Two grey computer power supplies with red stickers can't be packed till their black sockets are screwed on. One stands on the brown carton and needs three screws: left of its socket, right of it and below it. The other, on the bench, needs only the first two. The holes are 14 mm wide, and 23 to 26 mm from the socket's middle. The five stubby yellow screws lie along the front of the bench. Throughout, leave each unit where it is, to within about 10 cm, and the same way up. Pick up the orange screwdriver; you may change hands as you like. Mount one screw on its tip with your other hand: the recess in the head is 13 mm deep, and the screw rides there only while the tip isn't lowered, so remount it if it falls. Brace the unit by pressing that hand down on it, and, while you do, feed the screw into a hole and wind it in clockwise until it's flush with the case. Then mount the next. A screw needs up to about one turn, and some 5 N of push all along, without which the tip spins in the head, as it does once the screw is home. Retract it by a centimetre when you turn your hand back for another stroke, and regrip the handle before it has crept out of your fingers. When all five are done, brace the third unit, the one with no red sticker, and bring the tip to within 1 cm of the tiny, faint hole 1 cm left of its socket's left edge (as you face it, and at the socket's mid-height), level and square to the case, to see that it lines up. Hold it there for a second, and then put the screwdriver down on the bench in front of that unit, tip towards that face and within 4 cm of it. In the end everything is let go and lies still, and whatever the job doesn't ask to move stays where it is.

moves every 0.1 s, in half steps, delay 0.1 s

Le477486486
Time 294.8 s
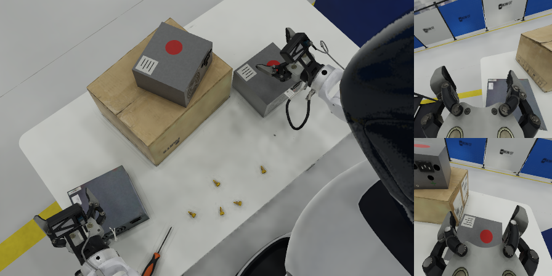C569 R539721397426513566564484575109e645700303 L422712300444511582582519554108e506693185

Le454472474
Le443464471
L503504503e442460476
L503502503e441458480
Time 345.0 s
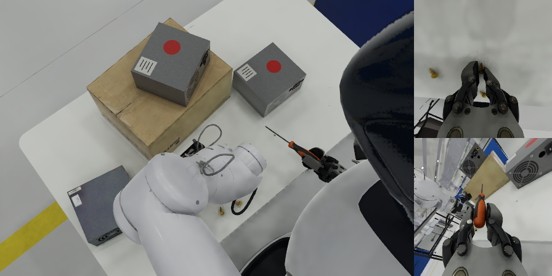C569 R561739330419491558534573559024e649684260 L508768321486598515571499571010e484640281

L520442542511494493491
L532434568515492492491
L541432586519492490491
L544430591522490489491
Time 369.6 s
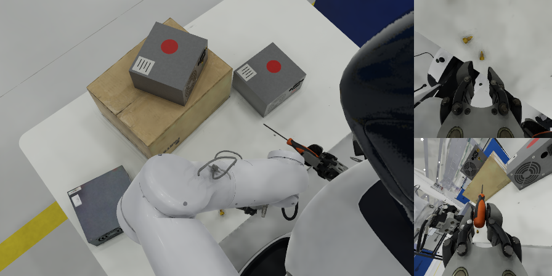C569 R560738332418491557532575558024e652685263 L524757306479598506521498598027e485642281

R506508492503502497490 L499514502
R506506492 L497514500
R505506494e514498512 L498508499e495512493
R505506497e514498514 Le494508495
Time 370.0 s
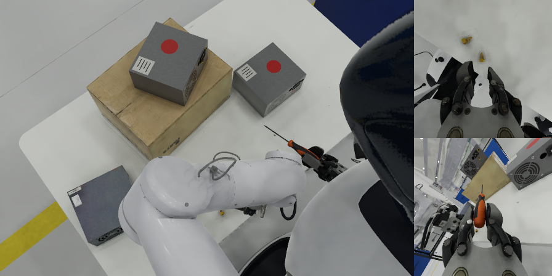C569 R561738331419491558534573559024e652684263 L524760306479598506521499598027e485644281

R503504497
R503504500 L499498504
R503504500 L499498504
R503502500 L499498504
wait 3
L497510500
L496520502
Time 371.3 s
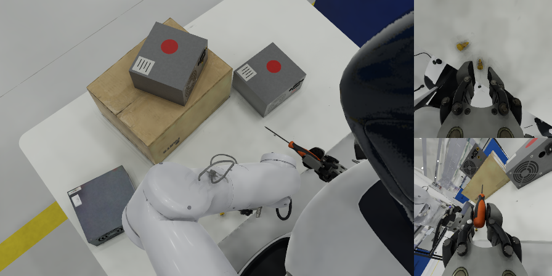C569 R561739330419492558534573559024e654684264 L522766308479598506520498598027e485649280

L500514497498500499479e495522491
L504508495497498497479
L503502497500498497487
hold
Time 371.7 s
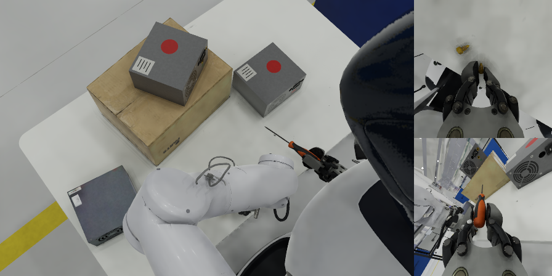C569 R561739330419492558534573559024e654684264 L521768307479598505521499598010e485652279

L504500498
L503502497
L504492498
L503484500
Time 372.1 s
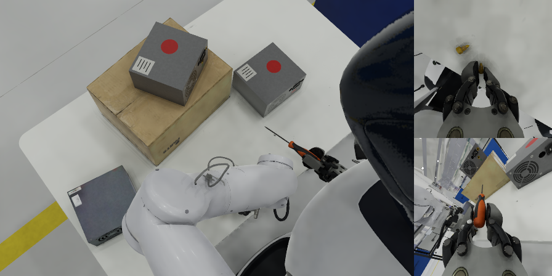C569 R561739330419492558534573559024e654684264 L521768307480598505520499598010e484651279

L502464523504506498500
L501452543508510499500
L503452559513512497500
L502460564513514497500
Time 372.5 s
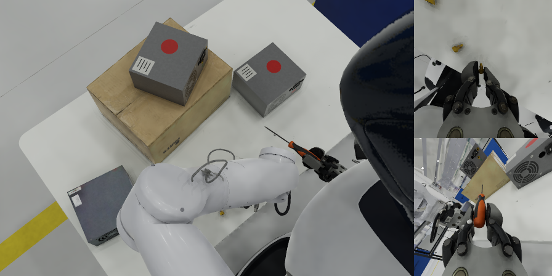C569 R561739330419492558534573559024e654684264 L522761313481598510525495597010e483647279

L500462565513514497500
L501476540507508498500e494492498
L502476541507508498500e494494498
L503472552511512496500
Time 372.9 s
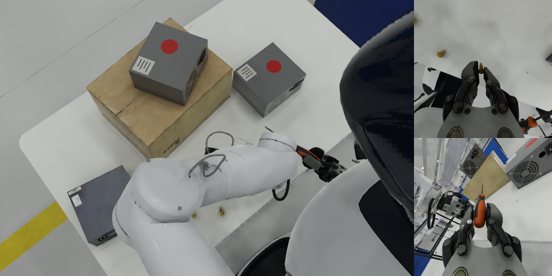C569 R561739330419492558534573559024e654684264 L522755324484597518533488594010e482642280

L502466567513514497500
L498478543507508498500
L501476543507508498500
L505470554510514498500
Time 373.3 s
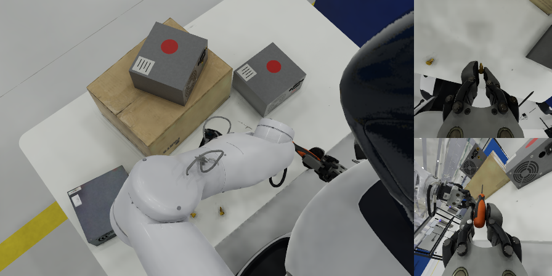C569 R561739330419492558534573559024e654684264 L523750334488596526540481590010e482639280

L502462569514514499500
L502476541508508499500
L511476540508510496500
L520474545509514495500
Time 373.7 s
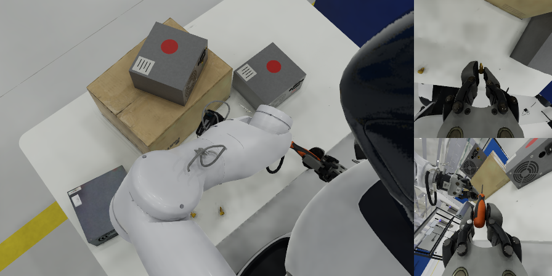C569 R561739330419492558534573559024e654684264 L523744344492594533546474585010e483636281

L517472548510512498500
L514480533508508499500
L520486519506506499500
L527490512504506498500
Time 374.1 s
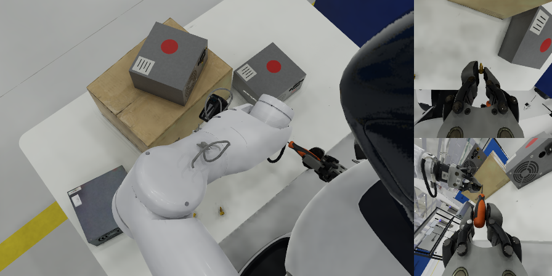C569 R561739330419492558534573559024e654684264 L526739352495592539552468579010e484634282

L529490509504506498500
L525492508504506498500
L520494507504506498500
L519494505
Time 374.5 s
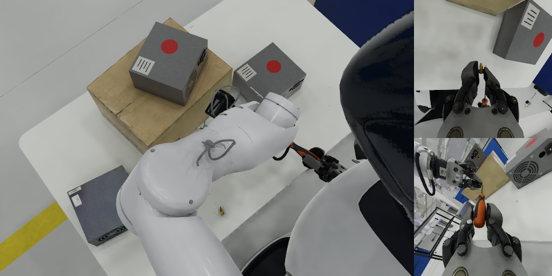C569 R561739330419492558534573559024e654684264 L530737354498591542554466577010e485634282

L514496502
L515498497
L515500494
L518500494
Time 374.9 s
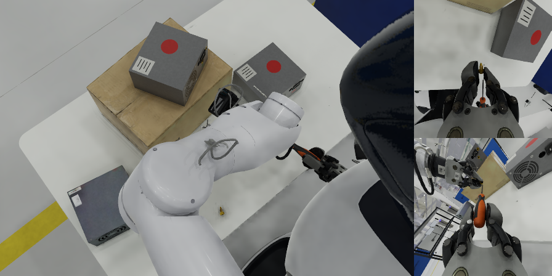C569 R561739330419492558534573559024e654684264 L532737355498590543555465576010e486634283

L514500496e497510497
L508500496e495510496
L505502497
L503502497
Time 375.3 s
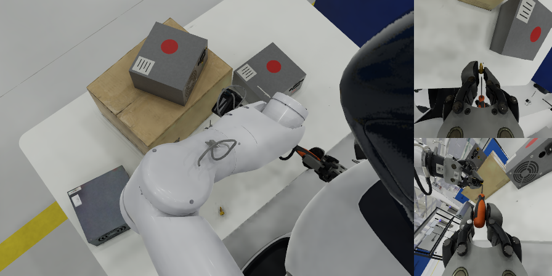C569 R561739330419492558534573559024e654684264 L534736354499590543555465576010e486635283

L503502497
L503502497
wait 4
R498498499
R496496499
R494496501
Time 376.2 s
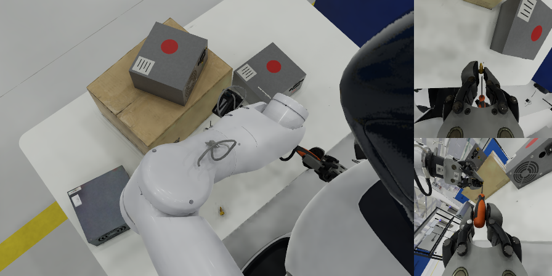C569 R561739330419492558534573559024e654684264 L534737354499590543555465576010e486635283

R494494501
R491496505
R486498507e501506511
R491498505e504506511
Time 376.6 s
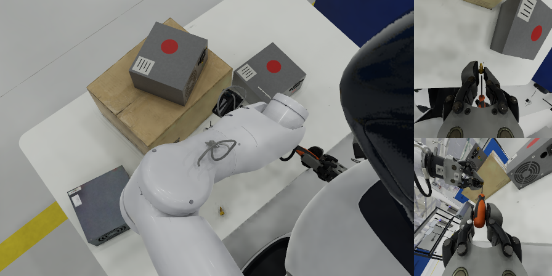C569 R560738331419492558535573558024e654684264 L534737354499590543555465576010e486635283

R491496505
R488496508
R488496508
R488496508
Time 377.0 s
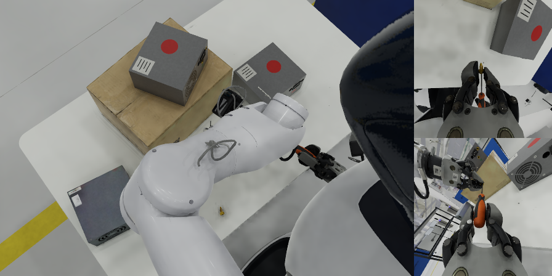C569 R558738332419492558534573559024e654685266 L534737354499590543555465576010e486635283

R487496510
R489498507
R493498505 L507500498
R495498503 L508502496
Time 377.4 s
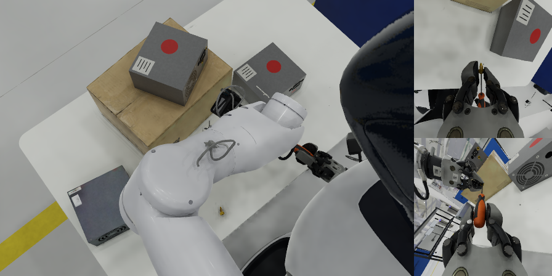C569 R557738333418492557534573559024e653686266 L533736354498590543555465576010e486635283

R497498503 L507500498
L503500500
hold
hold
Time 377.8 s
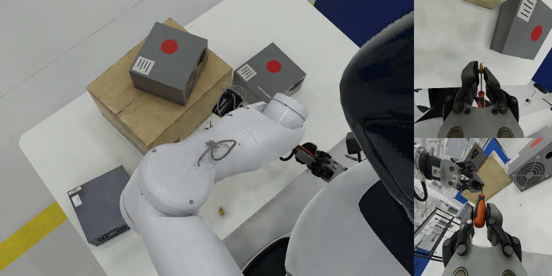C569 R557738333419492558534573559024e653686266 L534737354499590543555465576010e486635283

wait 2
L500500500502502501521
L498500499502502501521
L498490496500500500515
L497482495
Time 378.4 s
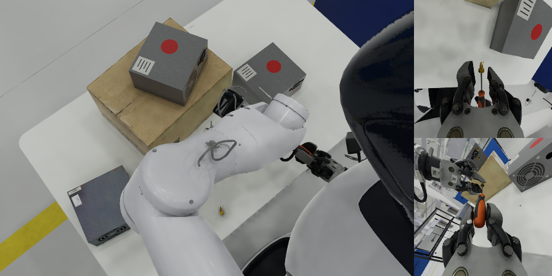C569 R556738333419492558534573559024e653686266 L534737353499590543556465575028e486635283

L491460495
L488444495502500504500
R496496505504500498490 L477434512503500505500
R492492509507498495490 L472434524502500507500
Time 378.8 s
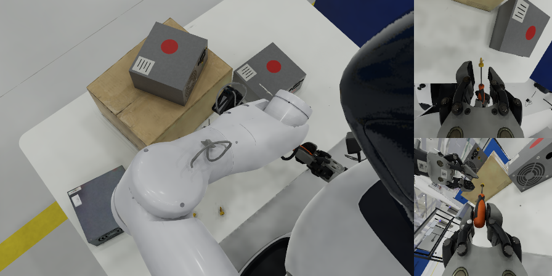C569 R556738333419492558534573559024e653686266 L533729352498590543556466575030e484630282

R491490511507498495490 L470442527502498507500
R486482520513496490490 L470442530503498505500
R479476529520496488490 L466440532502496507500e514442499
R480472530519496490490 L468446533502496507500e520440501
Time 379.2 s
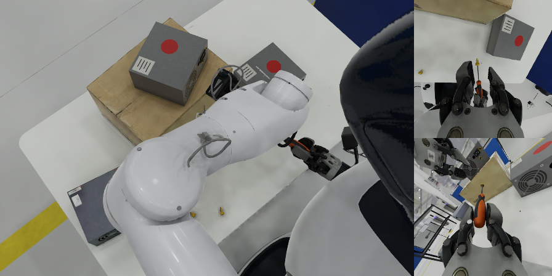C569 R554735336417492556537567564024e653687267 L528717357494590543556468576030e484623281

R477472531521494487490 L464448537502500510500
R474466538527494483490 L459450536502498510500
R479470532520496488490 L467460530504498508500
R478468533521496487490 L466468532502500507500e523462501
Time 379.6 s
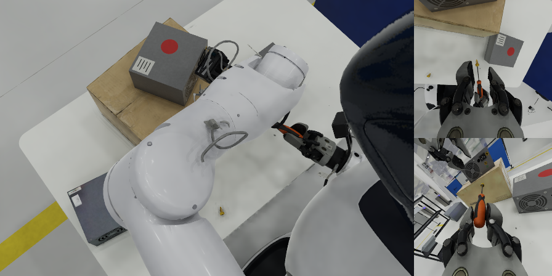C569 R549730343415492552541552575024e653689271 L521708363488590543557470577030e487614281

R470466540528494482490 L457470540502500507500e529462503
R466454550532492483490 L438470547504498511470
R465454552532492480490 L440478544502496510470
R465454552532494480490 L447490536501496508483
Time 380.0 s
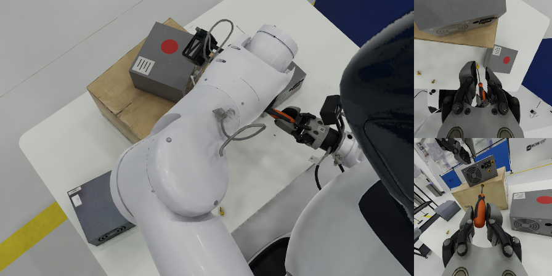C569 R543724351412494547543531585024e653691277 L513702371485589544558472577009e490609281

R465452549534494481490 L451496534501498506500
R464458546532492480490 L454500530501498506500e524498509
R464460546532492480490 L454498530501498506500e525498510
R465472536531494482490 L459496528501500508500
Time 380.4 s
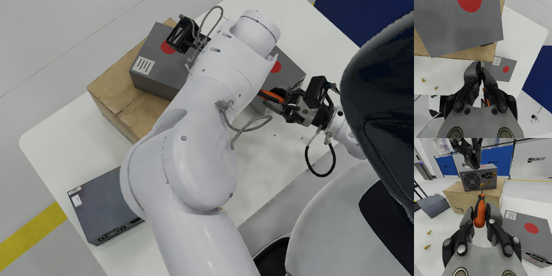C569 R536716361409498541541505591024e652695286 L504702377481588543557474578000e493610283

R465482526530494483490 L461496525502498507500
R473494514521496487490 L472502518
R482498509515498492490 L472502518500500503500
R492504504515498492490 L469502518501500506500
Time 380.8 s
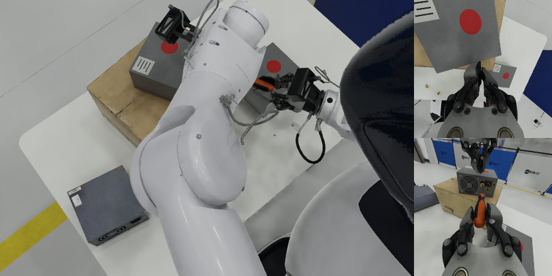C569 R530713366408500538538484591024e650697294 L498701382478587544558476578000e496612284

R496504502519498490490 L471502520
R499502502526500488490 L476504516
R498502499531500487490 L479506513500498503500
R497500497533498486490 L481508510
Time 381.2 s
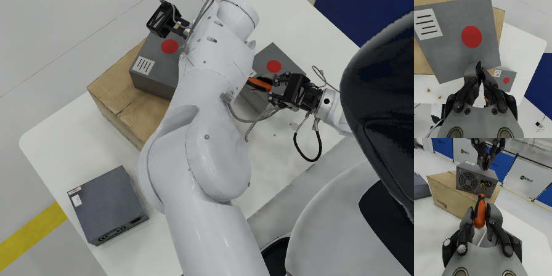C569 R529714367408502538536466587024e651697297 L493701385476587544558477578000e497615286

R497500497530498486490 L482508509
R498498499519498493490 L485506506
R498500499518498494490 L488506505
R499502502523500491490 L489506507
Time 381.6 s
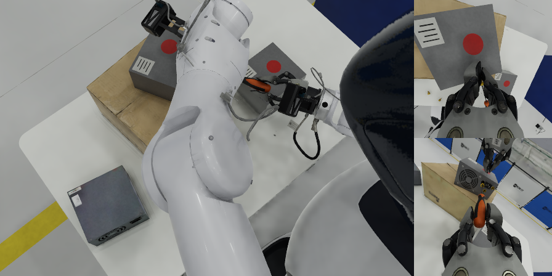C569 R529713367408502538532448579024e652696299 L490702387475587544558477578000e498617287

R500504500520500491490 L488506505
R498504499523500488490 L489508504
R497502500530498486490 L490510502
R498500499519498493490 L494508501
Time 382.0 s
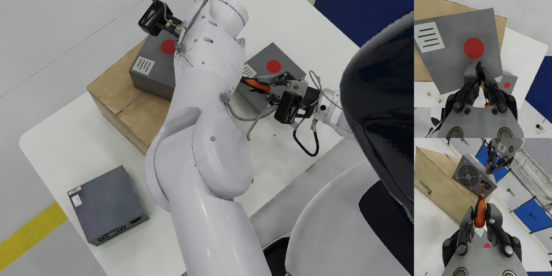C569 R529714368408502539527432569024e653696301 L488704388475587544558477578000e498619287

L497504500
hold
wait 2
R499502502 L497502500
R495502503 L497504500
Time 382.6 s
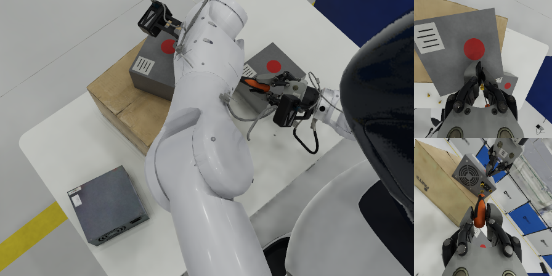C569 R529714368408502538526428565024e653695302 L488704388475586544558477578000e499619287

R493502505498500499490 L500506500
R493502505 L500506500
R489500507 L501506498
R484500507 L501504498
